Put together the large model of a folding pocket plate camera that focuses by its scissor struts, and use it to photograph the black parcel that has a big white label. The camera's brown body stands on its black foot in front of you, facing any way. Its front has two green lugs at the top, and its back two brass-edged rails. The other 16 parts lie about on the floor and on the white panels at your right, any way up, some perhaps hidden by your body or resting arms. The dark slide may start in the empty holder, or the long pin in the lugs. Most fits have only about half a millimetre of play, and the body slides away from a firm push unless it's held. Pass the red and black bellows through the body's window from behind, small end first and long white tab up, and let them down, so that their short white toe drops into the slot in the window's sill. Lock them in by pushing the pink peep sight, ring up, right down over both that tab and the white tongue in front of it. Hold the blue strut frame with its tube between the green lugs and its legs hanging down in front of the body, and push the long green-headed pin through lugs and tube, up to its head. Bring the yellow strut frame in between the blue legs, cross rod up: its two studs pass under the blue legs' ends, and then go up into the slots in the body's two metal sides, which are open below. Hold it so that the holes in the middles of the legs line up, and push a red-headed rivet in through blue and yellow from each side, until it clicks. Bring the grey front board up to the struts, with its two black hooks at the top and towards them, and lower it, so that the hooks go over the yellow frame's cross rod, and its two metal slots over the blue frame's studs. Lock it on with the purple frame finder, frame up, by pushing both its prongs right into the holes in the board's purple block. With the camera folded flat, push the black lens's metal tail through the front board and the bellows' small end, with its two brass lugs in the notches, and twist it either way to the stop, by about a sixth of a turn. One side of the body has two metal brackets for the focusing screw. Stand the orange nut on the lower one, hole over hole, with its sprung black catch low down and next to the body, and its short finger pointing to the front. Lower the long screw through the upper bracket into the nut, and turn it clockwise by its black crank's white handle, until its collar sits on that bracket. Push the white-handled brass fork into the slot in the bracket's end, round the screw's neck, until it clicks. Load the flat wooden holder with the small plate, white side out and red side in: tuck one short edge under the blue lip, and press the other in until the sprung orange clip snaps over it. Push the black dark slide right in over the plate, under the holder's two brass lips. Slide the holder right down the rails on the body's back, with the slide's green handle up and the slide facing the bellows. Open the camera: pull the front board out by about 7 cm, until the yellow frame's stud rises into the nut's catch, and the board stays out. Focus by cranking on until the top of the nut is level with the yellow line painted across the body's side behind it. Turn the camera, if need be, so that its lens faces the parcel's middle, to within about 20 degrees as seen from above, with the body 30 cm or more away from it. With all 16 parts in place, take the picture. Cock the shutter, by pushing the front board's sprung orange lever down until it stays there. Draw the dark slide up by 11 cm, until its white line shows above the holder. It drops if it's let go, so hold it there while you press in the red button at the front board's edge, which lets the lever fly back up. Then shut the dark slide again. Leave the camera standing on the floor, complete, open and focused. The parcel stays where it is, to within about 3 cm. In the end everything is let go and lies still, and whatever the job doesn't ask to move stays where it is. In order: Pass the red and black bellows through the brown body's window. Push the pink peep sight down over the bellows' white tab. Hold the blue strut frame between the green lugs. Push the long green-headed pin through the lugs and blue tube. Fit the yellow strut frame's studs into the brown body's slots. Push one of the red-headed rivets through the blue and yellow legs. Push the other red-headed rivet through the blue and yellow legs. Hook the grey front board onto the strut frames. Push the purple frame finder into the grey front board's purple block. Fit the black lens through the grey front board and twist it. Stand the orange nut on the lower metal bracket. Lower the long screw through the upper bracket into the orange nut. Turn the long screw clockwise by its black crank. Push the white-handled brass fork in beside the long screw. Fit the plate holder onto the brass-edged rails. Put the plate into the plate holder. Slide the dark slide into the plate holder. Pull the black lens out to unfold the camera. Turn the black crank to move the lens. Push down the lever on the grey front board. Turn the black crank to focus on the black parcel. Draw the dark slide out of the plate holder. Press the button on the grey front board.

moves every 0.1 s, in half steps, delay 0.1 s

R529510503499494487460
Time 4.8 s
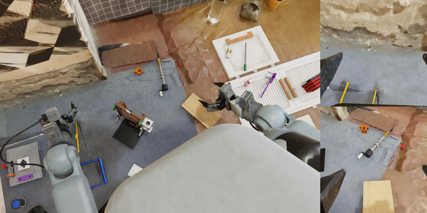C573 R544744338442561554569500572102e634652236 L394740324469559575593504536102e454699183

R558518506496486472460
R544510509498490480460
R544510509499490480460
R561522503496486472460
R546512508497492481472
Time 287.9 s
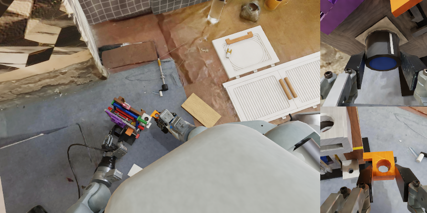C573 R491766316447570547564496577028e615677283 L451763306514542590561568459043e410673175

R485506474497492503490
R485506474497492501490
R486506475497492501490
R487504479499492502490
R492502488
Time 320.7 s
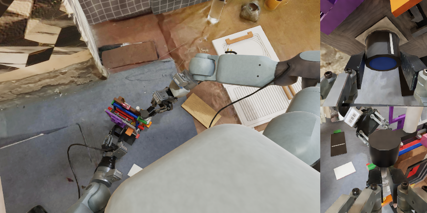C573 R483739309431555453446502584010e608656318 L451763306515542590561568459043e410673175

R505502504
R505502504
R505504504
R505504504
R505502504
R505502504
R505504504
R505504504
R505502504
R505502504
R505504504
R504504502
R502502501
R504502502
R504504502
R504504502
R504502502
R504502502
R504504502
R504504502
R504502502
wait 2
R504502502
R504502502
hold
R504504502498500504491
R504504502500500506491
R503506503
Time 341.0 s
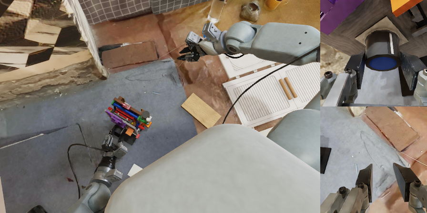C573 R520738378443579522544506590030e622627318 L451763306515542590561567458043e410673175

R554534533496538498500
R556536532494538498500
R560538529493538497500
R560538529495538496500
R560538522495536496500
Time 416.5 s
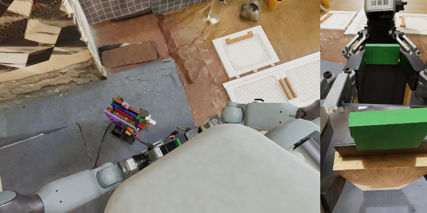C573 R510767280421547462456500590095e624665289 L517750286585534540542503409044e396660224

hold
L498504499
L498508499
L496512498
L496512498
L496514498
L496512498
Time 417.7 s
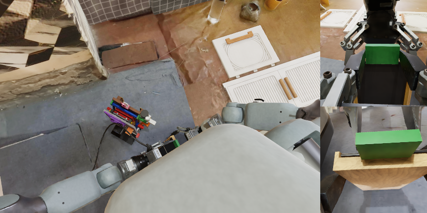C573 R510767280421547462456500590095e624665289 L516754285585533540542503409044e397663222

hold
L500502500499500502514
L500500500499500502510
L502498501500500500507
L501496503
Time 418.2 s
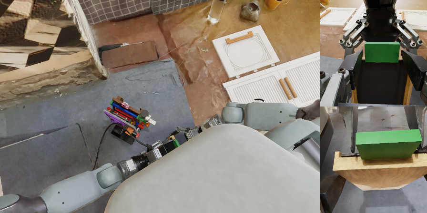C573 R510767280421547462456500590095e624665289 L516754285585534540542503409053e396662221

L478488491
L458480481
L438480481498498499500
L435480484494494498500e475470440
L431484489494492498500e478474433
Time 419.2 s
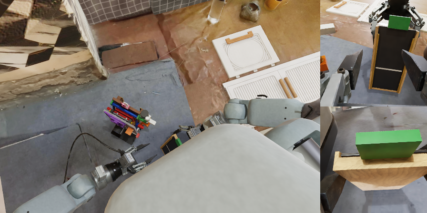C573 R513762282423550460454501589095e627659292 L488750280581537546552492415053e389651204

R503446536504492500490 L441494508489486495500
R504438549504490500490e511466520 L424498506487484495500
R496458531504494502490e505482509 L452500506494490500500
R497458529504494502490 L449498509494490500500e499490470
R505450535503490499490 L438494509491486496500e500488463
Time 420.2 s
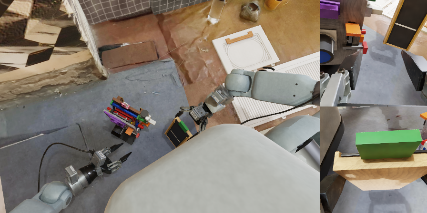C573 R517743298434557452441500581095e629648300 L460750282572541556568473432053e387644191

R495460534504494500490 L450496506494490500500
R486458533504492502490 L456500517493490497500e502500486
R480448537505488498490 L444506525489486495500e503502488
R475448546506490500490 L441508523490484498500
R468450541506490500490 L470522535490486498500
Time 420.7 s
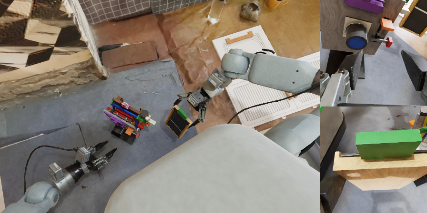C573 R516733308440561449434498575095e626647305 L447751286566544561575466443053e387643189

R461456536504490500490 L493532553490488498500
R457454543504490500490 L502534564493490497500
R452456543505490498490 L498518536496494498500
R446456543507490499490 L494508510
R446458536504490500490 L496502500
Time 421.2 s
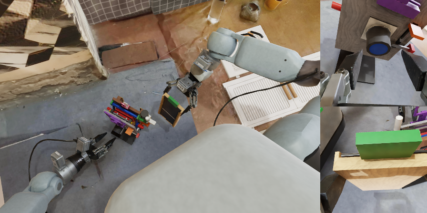C573 R506724317447565446428499569095e617653312 L446756296563547562578461451053e388647194

R447460535504488500490
R445460538505488498490e439502553
R444458537505490498490e442488556
R445462534505490498490
R440464530505490498490
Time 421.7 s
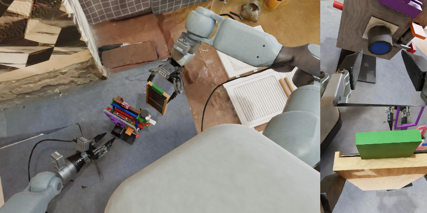C573 R493715325455569444421499562095e602656323 L446757296563547562578461451053e388647194

R444468525503490499490
R444474516503492499490e443474544
R443482507503492497490e445466545
R446490495503492497490
R450492490503494499490
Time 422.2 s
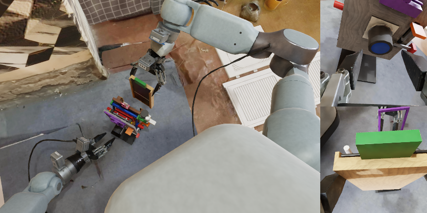C573 R478711328461572442417499556095e588653332 L446757296563547562578461451053e388647194

R463496491503494499490e465478522
R478494495e483466521
R484496498
R482496497
R479494494500498500490
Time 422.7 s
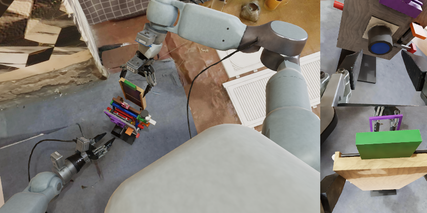C573 R472711326463573442416500554095e580650336 L446757296563547562578461451053e388647194

R480492496e482468518
R482494497502496501490e485462520
R489496500
R486494497
R484494496
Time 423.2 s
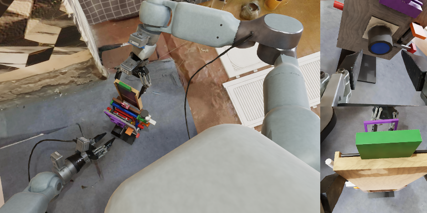C573 R468711325465574442415500552095e577646339 L446757296563547562578461451053e388647194

R490494498e492478510
R496494500e496478509
R501494503
R499494502
R499492502
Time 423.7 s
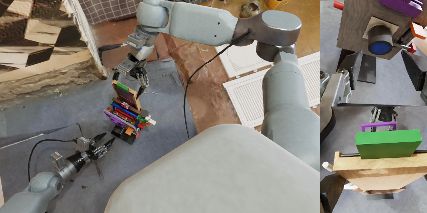C573 R467711325465574442415500552095e575643340 L446757296563547562578461451053e388647194

R499492502
R500492500
R500494500
R499494502
R498492499
R498492499
R498494499
R498494499
R497496497499498502490
R495498496
R494500493502496501490
R495502491e490478509
R494504493e492474510
R499506497
R498508499
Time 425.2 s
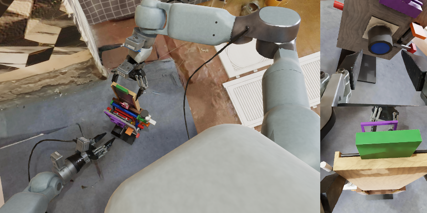C573 R466714324466575443414500551095e574641341 L446757296563547562578461451053e388647194

R496508498
R497510497
R499512497e493486506
R498510499e493482508
R500508500
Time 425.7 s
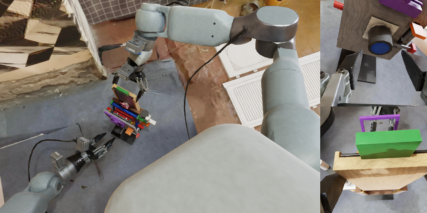C573 R466718324466574443414500551095e573641341 L446757296563547562578461451053e388647194

R498508499
R498508499
hold
hold
R498496499
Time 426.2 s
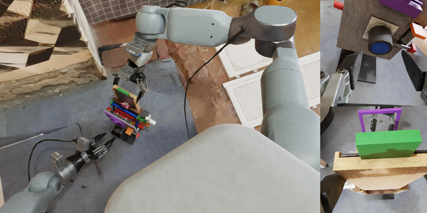C573 R466720324466575443414500551095e572641341 L446757296563547562578461451053e388647194

R498496499
R498496499
R498496499
R498496499
R498496499
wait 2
R498516499
R498534499
R500554500
R501564503
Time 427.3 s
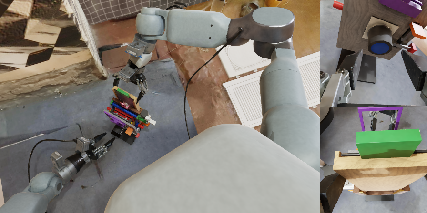C573 R466724324466574442413499550095e571643341 L446757296563547562578461451053e388647194

R499564502
R501558503
R501548503
R502540501
R504536502
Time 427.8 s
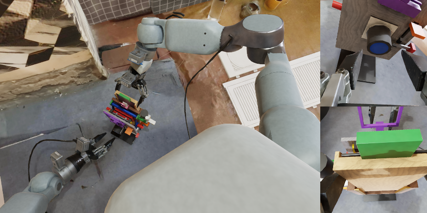C573 R465735324465574442414499550095e568647340 L446757296563547562578461451053e388647194

R504532502
R504530502
R504526502e488500502
R504524502e488498502
R504520502
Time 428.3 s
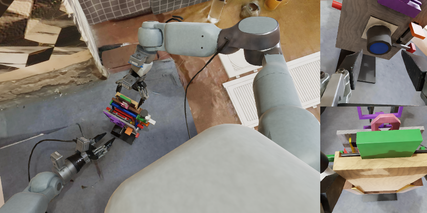C573 R465740324465574442414499550095e566649339 L446757296563547562578461451053e388647194

R504520502
R504520502
R504518502
R504512502
R504508500
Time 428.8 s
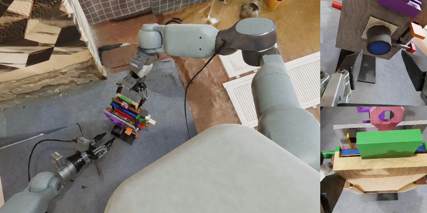C573 R465743324465574442414499550095e565649339 L446757296563547562578461451053e388647194

R504506500
R504506502
R504506502
R504506502
R504506500
R504506500
R504506502
R504506502
R504506500
R504506502
R504506502
R502508501
R499512502
R499510502
R502504501
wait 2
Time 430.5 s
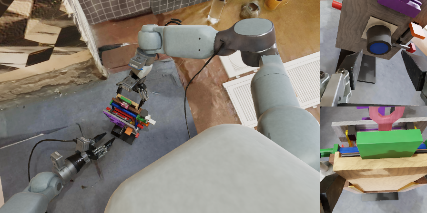C573 R465744324466574442414499550095e565650339 L446757296563547562578461451053e388648195

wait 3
L510510513500498500500
R502500501 L520520525
R499498502 L525522528501498498500
R500498500 L509512515
L507512509
L507512514
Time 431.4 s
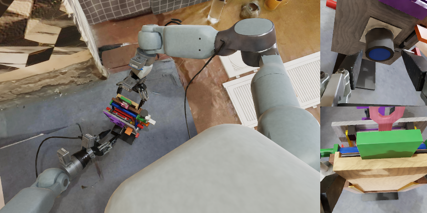C573 R465744324466574442414499551095e565650339 L449760300562547564579461452053e389651198

L513510516
L505508509
L506508507
L507508509
L510506513
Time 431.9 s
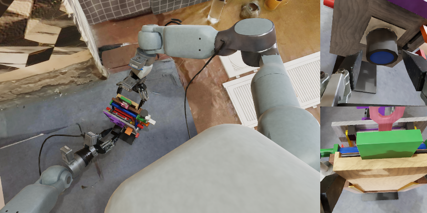C573 R465744324466574442414499551095e565650339 L452762303562546564579461452053e390653200

L507508509
L504506506
L503504503
L501504503502498501477
L501502503500500500477
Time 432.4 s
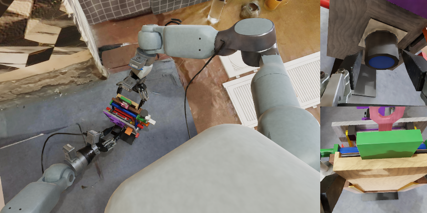C573 R465744324466574442414499550095e565650339 L453763304561546564579461453047e390654201

L502502501500500500484
L502502501500500500489
L502502501500500500489
L502502501500500500489
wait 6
L496500494
L493502486
L486502475
L481502466
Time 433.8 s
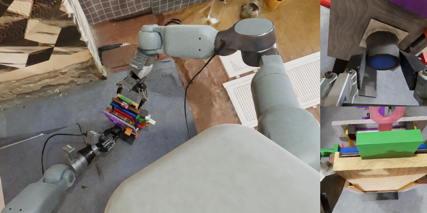C573 R465744324466574442414499550095e565650339 L452763303561546565579461453042e390654200

L478500463
L480500464
L480502464
L481502466
L486500475
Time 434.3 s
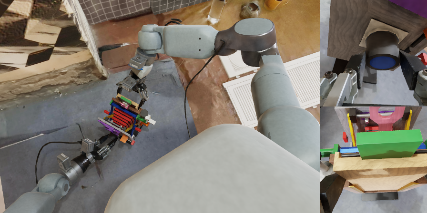C573 R465744324466574442414499550095e565650339 L447763295561546565579461453042e390652196

L489500478
L489502480
L489502480
L492502484
L490502483
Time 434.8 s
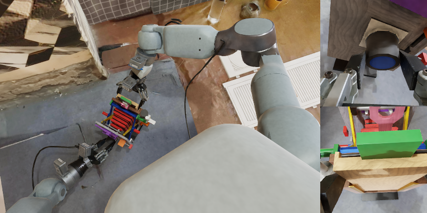C573 R465744324466574442414499550095e565650339 L446763292561546565579461453042e389651194

L490502483
L489502480
L489502480
L493502486
L493502491
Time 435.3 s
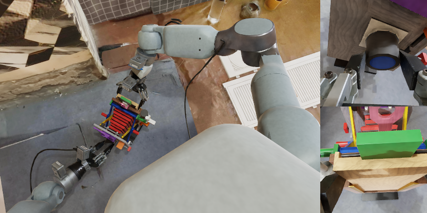C573 R465744324466574442414499550095e565650339 L445763289561546565579461453042e389650192

L495502491
L495502491
L495502491
L495502491
L495502491
L494502493
L494502493
L494502493
L494502493
L494502493
L494502493
L494502493
L494502493
L493502491
L492502488
L493502486
L491502485
L492502488
R500502504 L492504488
R502502505 L493504491
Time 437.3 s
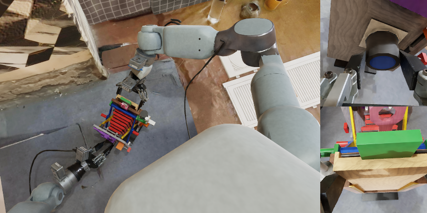C573 R465744323466574442413499550095e565650339 L444762288561545565579461452042e389650192

R502502505 L493504491
R502502505 L493504491
R502502505 L493504491
R502502505 L493504491
R502500505 L493504491
R502500505 L493504491
R502502505 L493504491
R502502505 L493504491
R502500505 L493504491
R502500505 L493504491
R502502505 L493504491
R502502505 L493504491
R502500505 L495504496
R502500505 L500502500
R502502505 L502502505
R502502505 L505500509
R502500505 L504500506500502500515
R502500505 L501500503500502500515
R502502505 L499500502500500500512
